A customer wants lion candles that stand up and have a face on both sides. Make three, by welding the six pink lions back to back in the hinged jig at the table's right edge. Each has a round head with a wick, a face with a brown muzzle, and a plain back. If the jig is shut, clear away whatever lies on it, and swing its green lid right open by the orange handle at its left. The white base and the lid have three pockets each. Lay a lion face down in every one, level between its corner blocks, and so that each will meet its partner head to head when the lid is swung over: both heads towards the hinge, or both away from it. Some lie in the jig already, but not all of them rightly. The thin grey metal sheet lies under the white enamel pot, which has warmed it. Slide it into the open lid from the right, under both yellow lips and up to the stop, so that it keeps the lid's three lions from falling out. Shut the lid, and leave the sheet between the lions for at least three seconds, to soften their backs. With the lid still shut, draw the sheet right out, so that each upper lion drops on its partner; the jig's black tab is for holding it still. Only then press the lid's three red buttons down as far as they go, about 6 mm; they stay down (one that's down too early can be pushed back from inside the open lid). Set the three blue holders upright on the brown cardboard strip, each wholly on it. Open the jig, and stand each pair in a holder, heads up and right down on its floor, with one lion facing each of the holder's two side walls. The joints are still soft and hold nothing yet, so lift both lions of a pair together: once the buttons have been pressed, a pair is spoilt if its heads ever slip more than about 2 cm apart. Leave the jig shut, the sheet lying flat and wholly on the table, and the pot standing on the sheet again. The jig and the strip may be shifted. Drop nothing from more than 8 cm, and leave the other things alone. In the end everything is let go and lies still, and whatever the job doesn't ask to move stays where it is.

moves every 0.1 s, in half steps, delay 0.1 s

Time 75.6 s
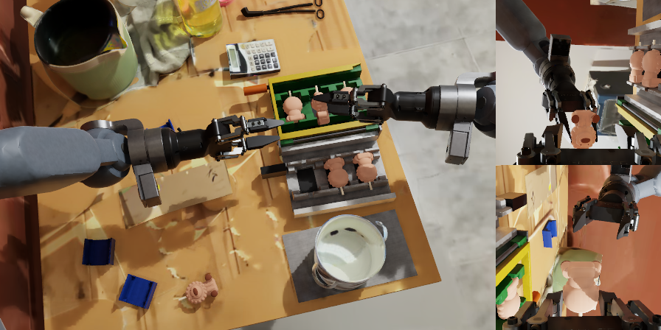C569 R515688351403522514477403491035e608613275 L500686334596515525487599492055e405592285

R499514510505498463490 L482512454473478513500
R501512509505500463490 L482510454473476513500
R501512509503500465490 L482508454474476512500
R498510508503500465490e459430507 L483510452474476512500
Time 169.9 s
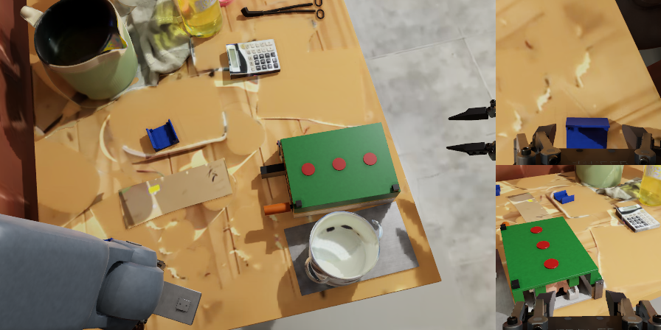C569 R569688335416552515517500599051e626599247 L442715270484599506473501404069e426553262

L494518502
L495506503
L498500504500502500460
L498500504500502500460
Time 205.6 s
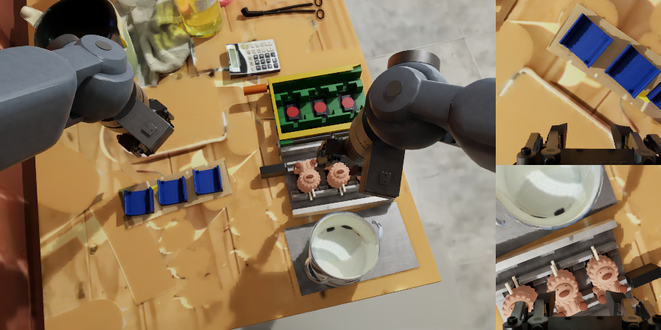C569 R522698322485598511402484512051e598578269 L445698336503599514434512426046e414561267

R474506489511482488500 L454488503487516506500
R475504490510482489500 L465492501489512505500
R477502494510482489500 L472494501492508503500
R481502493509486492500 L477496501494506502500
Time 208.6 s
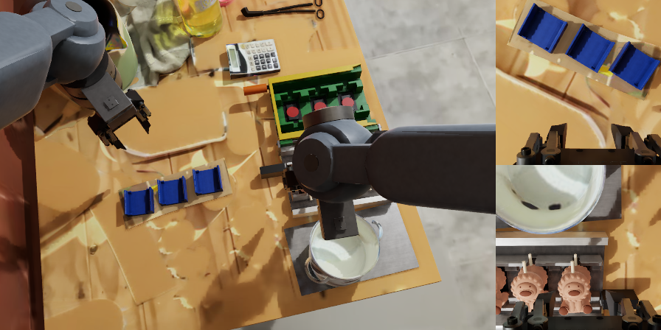C569 R511703320496597525402500482051e582574276 L435695336501600501422501437047e413564269

R504544509
R501542509
R501540509
R503540508
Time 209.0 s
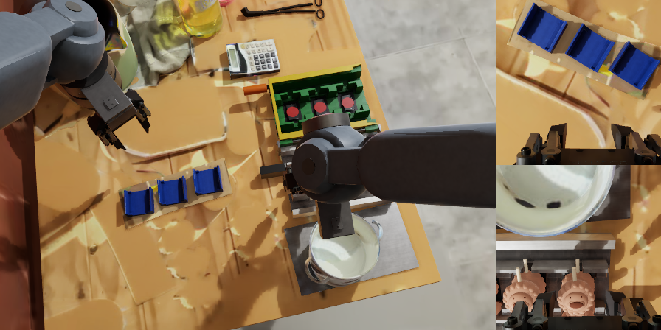C569 R511711322496597525402500482051e580579280 L435695336501600501422501437047e413564269

R501538509
R502524506
R501510502e502514506
R503502501499502498460e505510504
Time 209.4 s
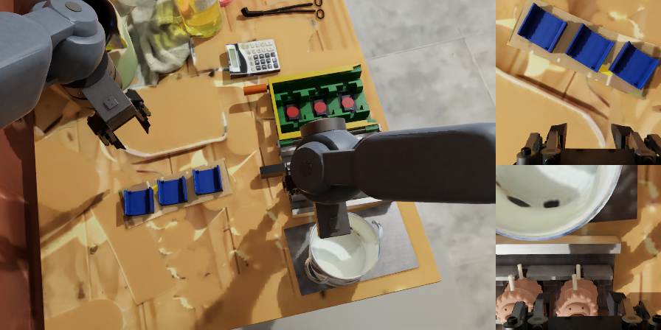C569 R511716323496597525402501482051e579582283 L435695336501600501422501437047e413564269

R502502499499502498460
R501502502500500500460
R501502502500500500465
R501502502500500500465
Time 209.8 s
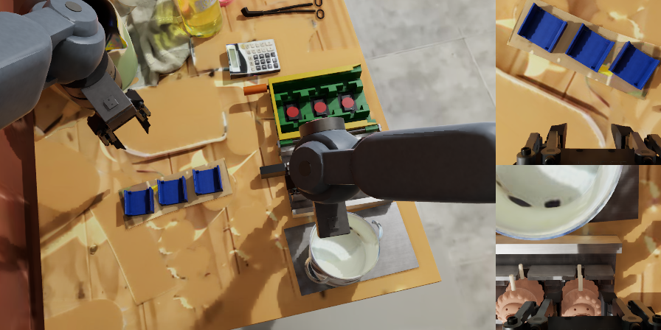C569 R512716323497597525402501483036e579583283 L435695336501600501422501437047e413564269

R500502500500502500465
hold
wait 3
R501484502
R501464502
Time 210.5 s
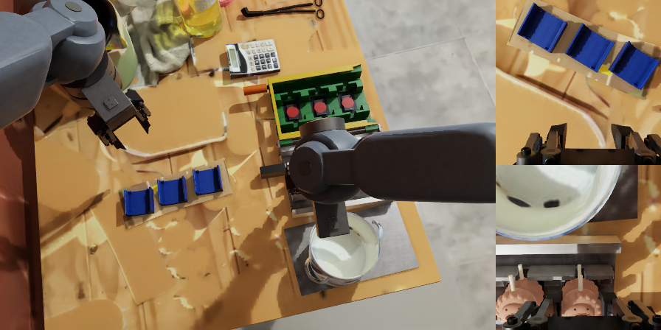C569 R512716322497597524401501484036e580582282 L435695336501600501422501437047e413564269

R499432503
R498414501
R482424502496504505490
R468444499489510509490
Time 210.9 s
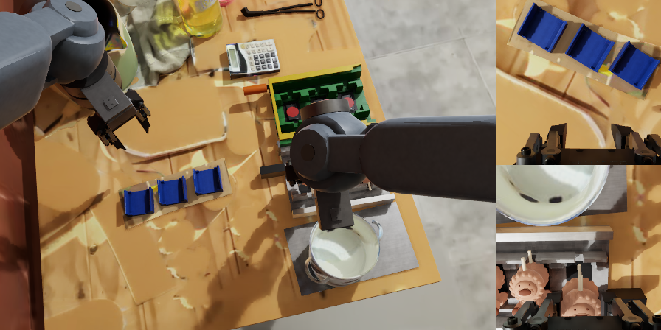C569 R510702322496597522401499485036e582577278 L435695336501600501422501437047e413564269

R461468502484518513490
R456482505480524518490
R451494501478526517490
R449498502478526517490
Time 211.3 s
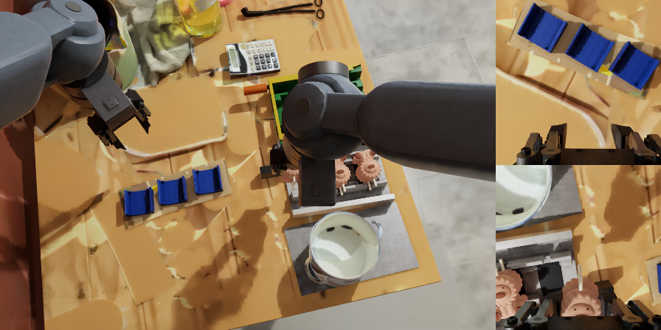C569 R501697321488599509401487502036e581577279 L435695336501600501422501437047e413564269

R446496502478524517490
R449496502476524518490
R446496502477524520490
R448498500478524517490
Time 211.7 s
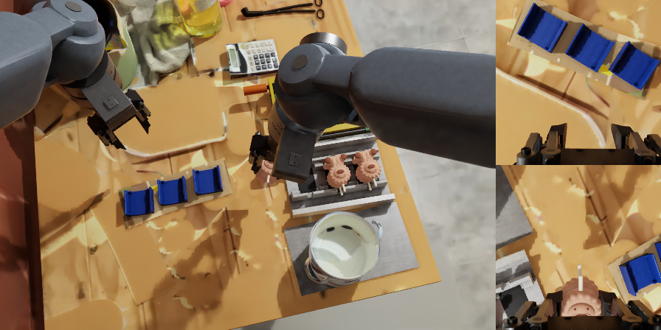C569 R490697320474597495406476523036e580583283 L435695336500600501422501437047e413564269

R447498499478524517490
R447498499478524517490e503544519
R448498498476526518490e506548520
R446498497476526518490
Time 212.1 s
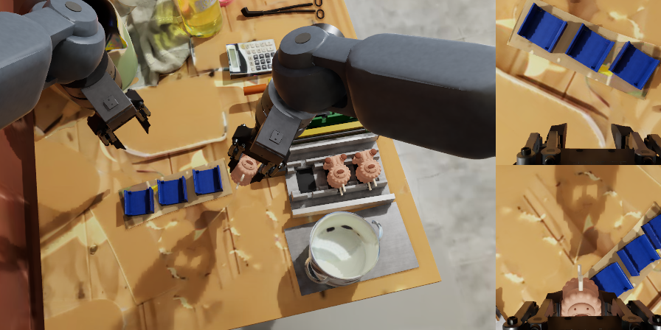C569 R479696318461591484415471544036e579590287 L435695336500600501422501437047e413564269

R448496500476524518490
R447496499477524520490
R447498499479526519490
R448498498476526518490
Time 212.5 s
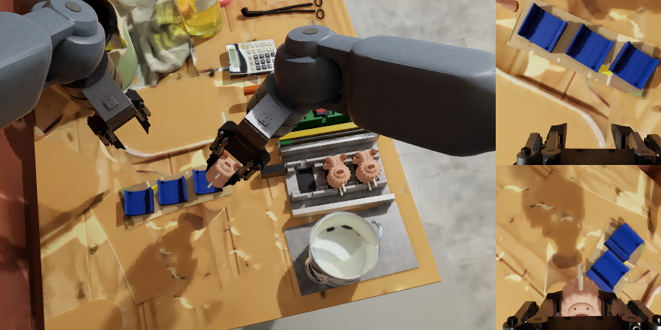C569 R468696317446581478429470564036e579599290 L435695336500600501422501437047e413564269

R448496498476524518490
R448498500476524518490
R447496499476524518490
R448498498476526518490
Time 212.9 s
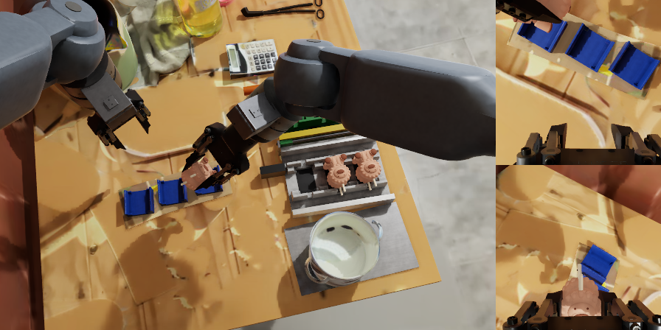C569 R457695317432569475446475580036e580608292 L435695336500600501422501437047e413564269

R447496496476526518490e509554503
R448498493476524518490
R447496492477524520490
R448498493476524518490
